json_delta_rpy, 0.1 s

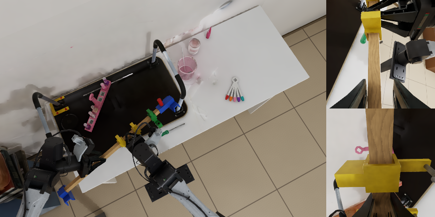R 225 -187 207, 83 21 -51, -50 -14 -86, 16. L 199 -58 226, -14 -80 -58, -86 -19 47, 33. Camera 15 -224 1249, 23 -12 -97, -45 -89 0

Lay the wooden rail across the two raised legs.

{"right": {"grip": 0.00}, "left": {"position": {"x": 1.0, "y": 7.0, "z": 4.0}, "rotation": {"roll": 0.3, "pitch": 0.3, "yaw": 0.1}, "grip": 0.35}}
